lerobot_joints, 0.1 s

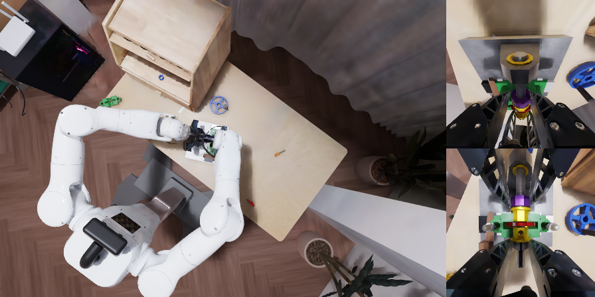R joints 17 -77 -54 -69 56 3 53, 489 -78 100, -7 16 -98, 92 38 0, 26. L joints -9 -62 37 -92 91 -28 8, 459 -6 99, 19 -44 -88, 92 39 1, 33. Camera 429 -148 1280, 4 3 -100, 58 -81 0
{"right_j1.pos": 17.2, "right_j2.pos": -76.9, "right_j3.pos": -53.8, "right_j4.pos": -68.9, "right_j5.pos": 55.6, "right_j6.pos": 3.4, "right_j7.pos": 52.7, "right_grip.pos": 30, "left_j1.pos": -9.0, "left_j2.pos": -61.5, "left_j3.pos": 37.0, "left_j4.pos": -92.3, "left_j5.pos": 91.3, "left_j6.pos": -27.8, "left_j7.pos": 8.0, "left_grip.pos": 38}

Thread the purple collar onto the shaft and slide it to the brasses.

{"right_j1.pos": 17.2, "right_j2.pos": -76.9, "right_j3.pos": -53.8, "right_j4.pos": -68.9, "right_j5.pos": 55.6, "right_j6.pos": 3.4, "right_j7.pos": 52.7, "right_grip.pos": 0, "left_j1.pos": -9.5, "left_j2.pos": -61.7, "left_j3.pos": 37.2, "left_j4.pos": -97.6, "left_j5.pos": 92.7, "left_j6.pos": -28.4, "left_j7.pos": -1.8, "left_grip.pos": 0}
